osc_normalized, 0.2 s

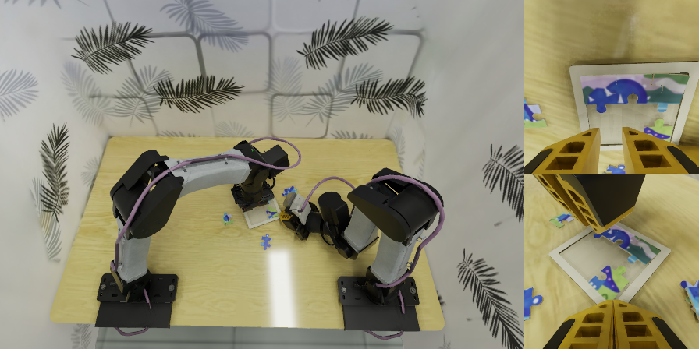R 206 -72 15, 37 80 -47, 91 -42 -1, 0. L 228 16 39, 0 0 -100, 37 -93 0, 17. Camera -123 -16 866, 48 1 -88, 1 -100 0

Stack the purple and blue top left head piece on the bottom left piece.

[0.000, 0.000, 0.004, 0.000, 0.000, 0.000, 1.00, 0.000, 0.001, -0.030, 0.000, 0.000, 0.000, 0.62]
